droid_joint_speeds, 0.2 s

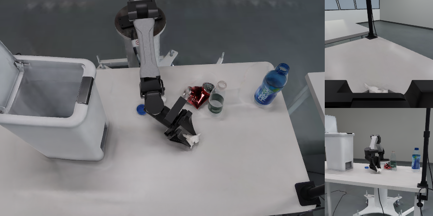R joints -12 146 102 21 -47 -16, 634 -11 27, 76 59 -26, 61 -79 -3, 40. Camera 902 -218 870, -44 16 -88, 33 94 1

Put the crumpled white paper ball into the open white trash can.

[0.01, -0.29, 0.02, -0.22, 0.13, 0.09, 0.49]
